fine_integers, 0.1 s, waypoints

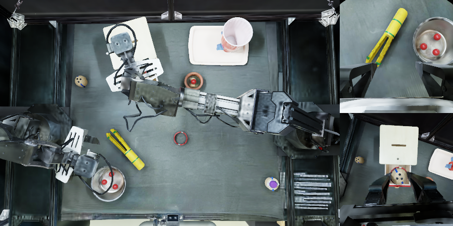R 193 109 164, 47 16 -87, 34 -94 1, 46. L -71 242 134, -12 -40 -91, -95 30 -1, 62. Camera 3 -6 849, 8 1 -100, 0 -100 -1
19251,10911,16401,-29151,-5092,-7807,4586,-7070,24213,13433,16329,-22377,3691,6173

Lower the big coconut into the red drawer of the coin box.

19625,10951,17428,-28928,-5021,-8050,276,-7060,24155,13446,16353,-22326,3650,6259
